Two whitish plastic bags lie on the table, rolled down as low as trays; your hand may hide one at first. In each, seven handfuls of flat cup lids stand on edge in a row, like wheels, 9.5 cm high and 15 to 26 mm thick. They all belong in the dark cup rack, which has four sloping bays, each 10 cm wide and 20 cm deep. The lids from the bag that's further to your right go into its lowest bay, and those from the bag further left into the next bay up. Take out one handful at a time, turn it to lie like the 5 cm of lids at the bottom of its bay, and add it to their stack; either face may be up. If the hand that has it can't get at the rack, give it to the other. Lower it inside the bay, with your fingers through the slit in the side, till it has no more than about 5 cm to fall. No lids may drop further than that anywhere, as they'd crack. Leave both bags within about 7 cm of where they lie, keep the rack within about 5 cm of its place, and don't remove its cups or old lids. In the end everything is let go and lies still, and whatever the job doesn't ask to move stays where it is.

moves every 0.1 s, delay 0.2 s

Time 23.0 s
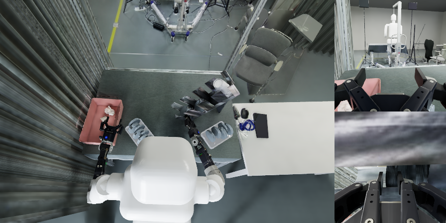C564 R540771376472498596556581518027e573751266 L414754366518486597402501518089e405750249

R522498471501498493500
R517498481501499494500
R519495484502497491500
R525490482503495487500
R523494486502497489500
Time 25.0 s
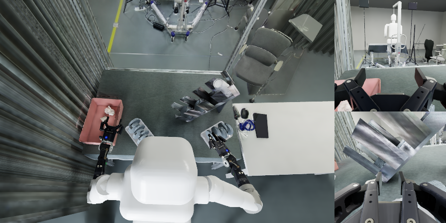C564 R578770340452509587586524545031e605727243 L414754366518486597402501518089e405750249

R512506492501498494500e508489504
R509505494500499495505e508489505
R510504494501498494505
R510505494501498495500
R509505495501498496500
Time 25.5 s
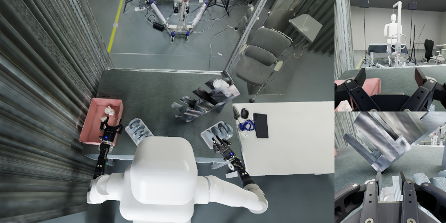C564 R585774335450513586587511548035e608723243 L414754366518486597402501518089e405750249

R507504495501499496500
R506503496500499496500
R505503496500499497500e505493504
R506503496500499497500e505493505
R506502497500499497500
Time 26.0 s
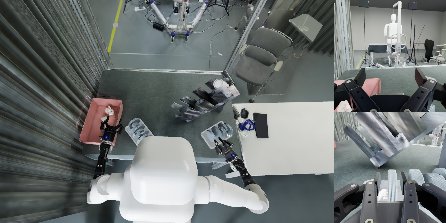C564 R588776332450515585586506550036e609722244 L414754366518486597402501518089e405750249

R504501498
R502501499
hold
hold
hold
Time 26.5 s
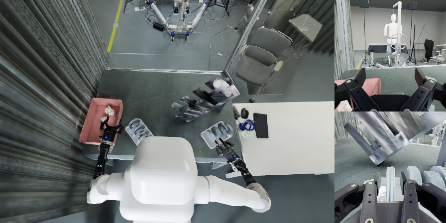C564 R589776332449516585586504551036e609721245 L414754366518486597402501518089e405750249

R500506501
R498511504
R494519508
R493524510
R492524511
R492523511
R494515508
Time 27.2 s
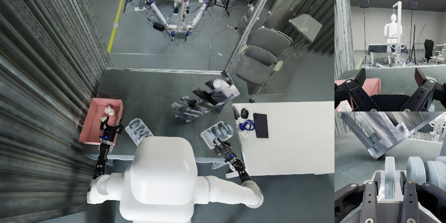C564 R588786335449517585586503551036e605728250 L414754366518486597402501518089e405750249

R496508505
R499503502501500500464e501499507
R498501500500500500464e502498505
R501500500500499499476
R501500500500500500485
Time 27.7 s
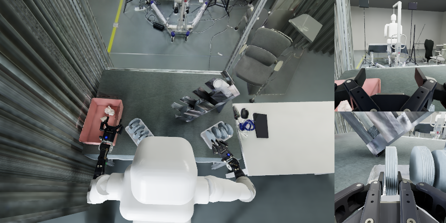C564 R586791337449516585586503551016e602732254 L414754366518486597402501518089e405750249

R500500500500500500485
R499500500500500500485
R500495500
R500490500
R501471500
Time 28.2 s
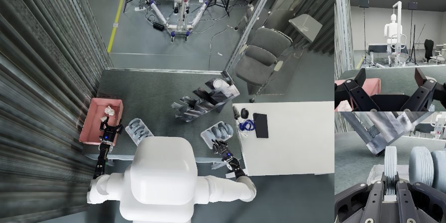C564 R586790337449516584586503551015e603730253 L414754366518486597402501518089e405750249

R500455500500500501490
R486457500498502506490
R472466501496504511490
R465478500496504514490
R467486502497504514490
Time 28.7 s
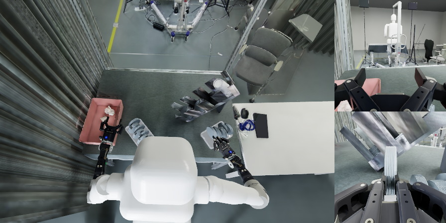C564 R580772339451514586587512548015e609722247 L414754366518486597402501518089e405750249

R475493502498503510490
R475492503498503510490
R470490504497504513490
R474492503497503511490
R474492502497503510490
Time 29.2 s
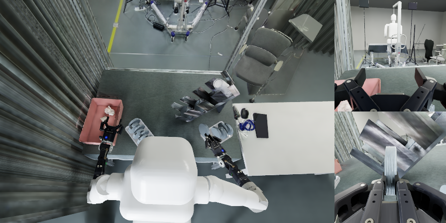C564 R566766341455507589585534540015e607724244 L414754366518486597402501518089e405750249

R469490503497505512490
R473491502498503511490
R474490503497503511490
R471487505497505513490
R474488503498503511490
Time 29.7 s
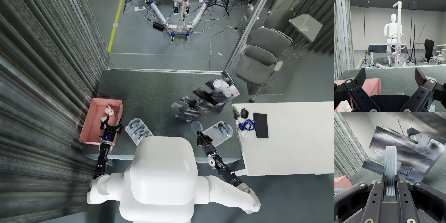C564 R553761343460504592580551532015e601731242 L414754366518486597402501518089e405750249

R475488503498503511490
R472485504497504513490
R474487502498503511490
R473483503497504512490
R467479504496505515490
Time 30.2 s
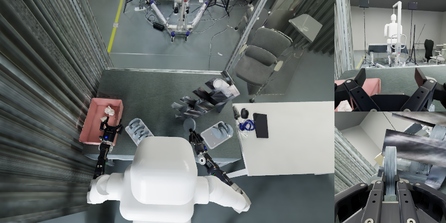C564 R540754345466500594569568525015e592739242 L414754366518486597402501518089e405750249

R470479504498504513490
R479485503498503510490
R490492502499501505490
R496497500
Re496502497
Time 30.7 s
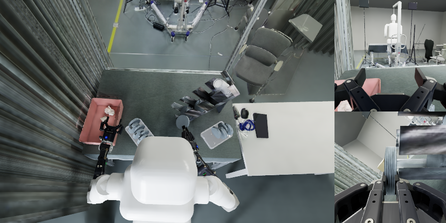C564 R529747347472499596556581517015e583746243 L414754366518486597402501518089e405750249

Re496502497
hold
hold
hold
R496499510
